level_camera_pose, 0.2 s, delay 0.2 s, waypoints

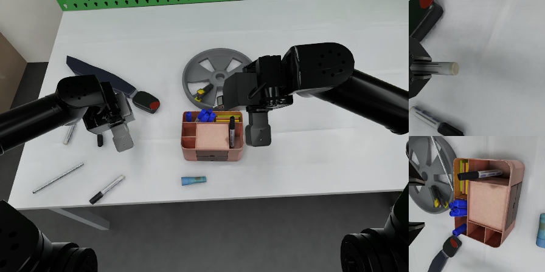R 42 611 412, -34 86 38, -94 -28 -20, 44. L -306 777 464, -12 94 33, -92 1 -39, 14. Camera 857, -4 89 46, 100 4 0
R510653353466586538406472480044 L423694366488594533408501461014

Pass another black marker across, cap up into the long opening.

R510653353466586538406472480046 L445683359499580560401506489000
